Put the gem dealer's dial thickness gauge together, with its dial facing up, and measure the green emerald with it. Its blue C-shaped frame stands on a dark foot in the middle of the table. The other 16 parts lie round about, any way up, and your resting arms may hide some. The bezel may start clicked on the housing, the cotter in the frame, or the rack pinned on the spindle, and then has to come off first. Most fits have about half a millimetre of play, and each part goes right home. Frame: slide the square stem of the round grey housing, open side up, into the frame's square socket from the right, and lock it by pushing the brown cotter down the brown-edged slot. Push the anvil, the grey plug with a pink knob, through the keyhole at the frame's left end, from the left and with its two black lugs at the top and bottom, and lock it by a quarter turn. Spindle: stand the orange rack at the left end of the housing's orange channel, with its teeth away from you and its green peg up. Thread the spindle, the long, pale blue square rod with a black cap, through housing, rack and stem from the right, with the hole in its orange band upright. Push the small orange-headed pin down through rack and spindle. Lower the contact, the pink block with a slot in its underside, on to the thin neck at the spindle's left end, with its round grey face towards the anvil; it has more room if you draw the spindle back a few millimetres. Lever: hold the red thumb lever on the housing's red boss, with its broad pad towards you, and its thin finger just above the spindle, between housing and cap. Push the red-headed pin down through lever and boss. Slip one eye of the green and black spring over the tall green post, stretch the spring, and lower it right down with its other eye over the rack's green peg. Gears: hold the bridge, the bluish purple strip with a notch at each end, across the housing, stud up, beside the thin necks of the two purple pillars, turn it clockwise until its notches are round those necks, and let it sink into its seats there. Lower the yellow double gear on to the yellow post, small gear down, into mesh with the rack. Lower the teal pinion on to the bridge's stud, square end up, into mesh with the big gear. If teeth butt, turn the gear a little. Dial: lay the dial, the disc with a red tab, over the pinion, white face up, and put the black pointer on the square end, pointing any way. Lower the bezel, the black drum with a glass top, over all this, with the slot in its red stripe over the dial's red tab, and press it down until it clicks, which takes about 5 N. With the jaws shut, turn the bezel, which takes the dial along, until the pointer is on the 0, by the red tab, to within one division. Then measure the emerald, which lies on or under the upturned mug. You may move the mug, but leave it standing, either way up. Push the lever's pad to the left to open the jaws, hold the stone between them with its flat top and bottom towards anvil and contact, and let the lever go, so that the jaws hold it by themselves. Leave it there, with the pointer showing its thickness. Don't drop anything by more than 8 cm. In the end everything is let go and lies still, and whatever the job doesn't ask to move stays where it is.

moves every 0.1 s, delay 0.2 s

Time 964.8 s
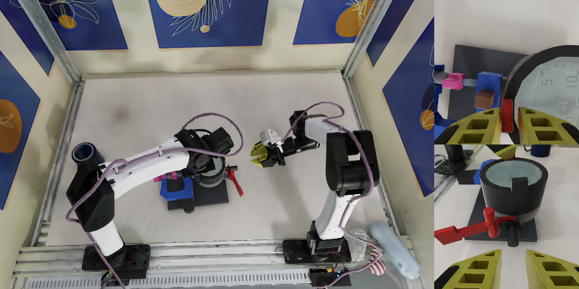C559 R521713359408535485484501599017 L477712352488593534596502528012

L497498500501500501510
L496498499500500501510
L497491498500500501506
L497484497
L495472496
L494459495
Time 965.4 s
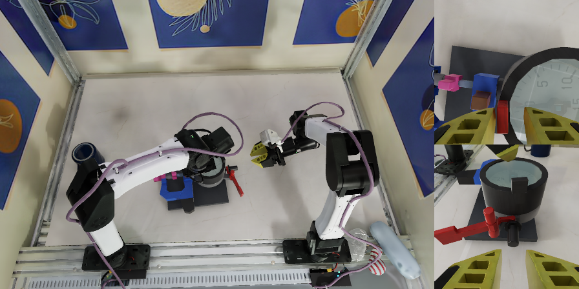C559 R521713359408535485484501599017 L478712353489593535596500528021

L478463497498500501506
L463471499496499500506
L452479498494499501500
L444483500494499501513
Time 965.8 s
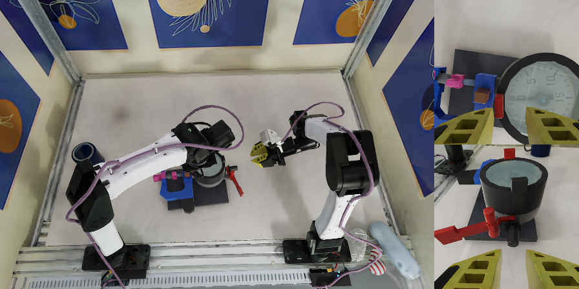C559 R521713359408535485484501599017 L478704354491593536596498528025

L446489498493501501513
L447494497492502501507
L462495495493503501500
L463495495494503501506
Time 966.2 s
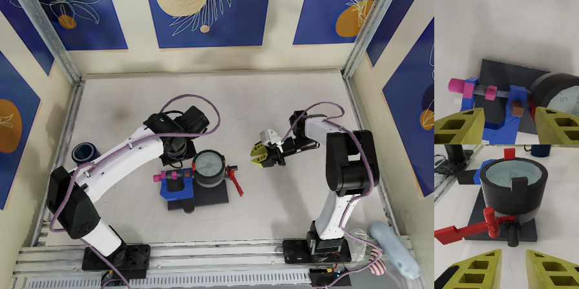C559 R521713359408535485484501599017 L463701357492594532595498532039

L461495496493503500506
L454495497493502499500
L463494496495502499500
L465495494494503499512
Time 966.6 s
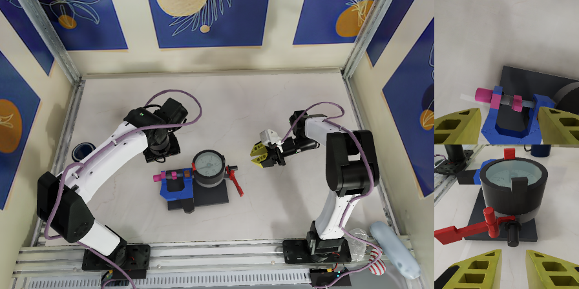C559 R521713359408535485484501599017 L451701360492596527594499534044

L464496494494504499512
L457497496493503498506
L465496494494502499500
L468496493494504498507
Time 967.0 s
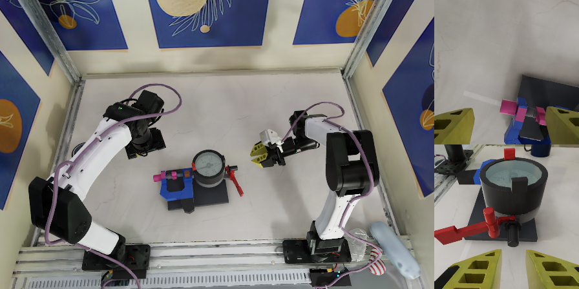C559 R521713359408535485484501599017 L439701363493597523593499536056

L467497494494504498507
L460498496493503497500
L469498495494502498500
L472499497494504498507
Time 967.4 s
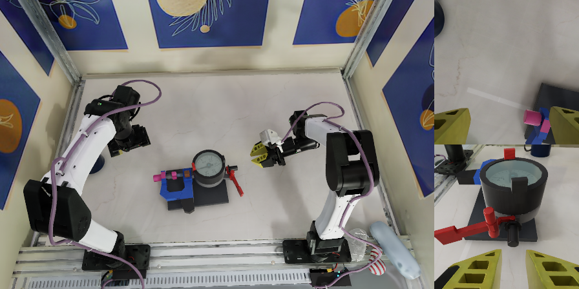C559 R521713359408535485484501599017 L427702364494598519593499537062

L470500500493504497507
L463500502493503497500
L470497501495502498500
L473497501495503497512
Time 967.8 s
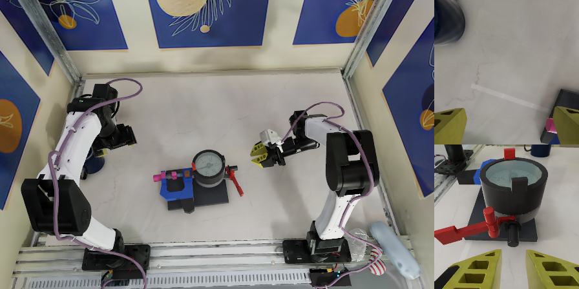C559 R521713359408535485484501599017 L415704365495599514592499538068

L471497501494503497512
L464499504494502496507
L471499500495502497500
L473499499494503497507
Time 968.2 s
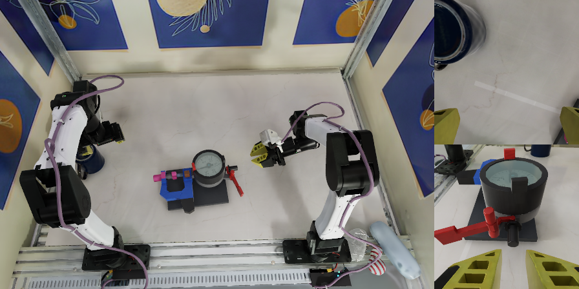C559 R521713359408535485484501599017 L404705368496599510592500540080

L475498499494503496506
L473499502495502496500
L473500499495501496500
L485498496495502496500
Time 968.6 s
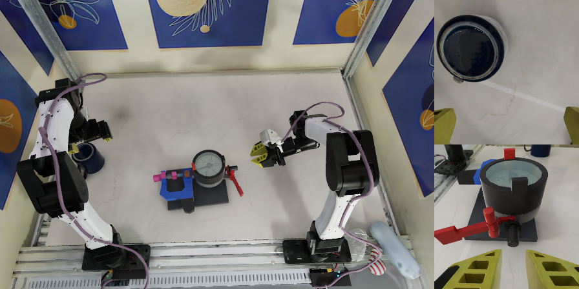C559 R521713359408535485484501599017 L393707371497600506592501540086

L491499496496502497507
L495501495496502497507
L494503495497501497500
L493503496497500497500
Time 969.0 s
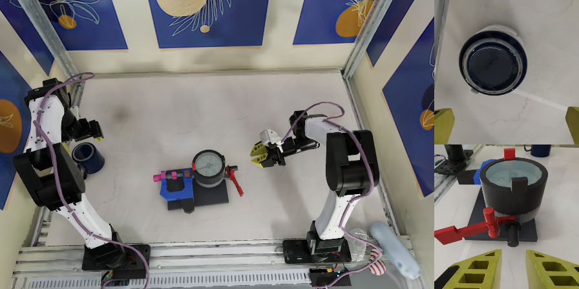C559 R521713359408535485484501599017 L386709372497600504591501541089

L493502497498500497500
L494502498498501497500
L494502500499501497500
L494501501
